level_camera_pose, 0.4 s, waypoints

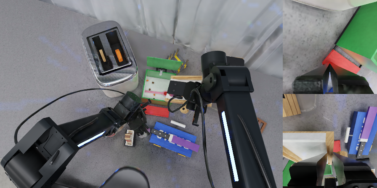R 173 614 137, -7 100 3, -28 1 -96, 11. L 2 777 133, 43 87 24, 76 -49 43, 0. Camera 797, 0 97 26, 100 0 0
R543653284493600503472501404011 L501694283543587524576451543000

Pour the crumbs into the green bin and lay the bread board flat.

R549646273474596512464502407000 L499697282540589522578455544000
